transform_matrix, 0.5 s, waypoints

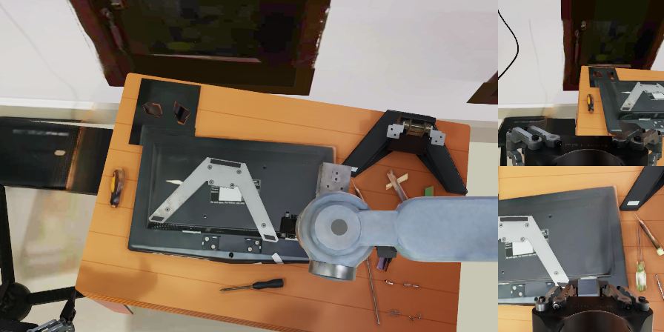R 346 -79 99, 19 6 -98, -26 -96 -11, 26. L 292 327 188, 78 -22 -59, -25 -97 4, 103. Camera 153 29 1135, 29 -3 -96, -12 -99 0
right matrix: 0.945 -0.265 0.193 0.346 -0.281 -0.958 0.060 -0.079 0.169 -0.111 -0.979 0.099; gripper: 0.026
left matrix: 0.578 -0.249 0.777 0.292 -0.118 -0.968 -0.223 0.327 0.807 0.037 -0.589 0.188; gripper: 0.103

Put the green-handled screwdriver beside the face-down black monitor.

right matrix: 0.949 -0.263 0.174 0.310 -0.261 -0.965 -0.033 -0.161 0.176 -0.014 -0.984 0.080
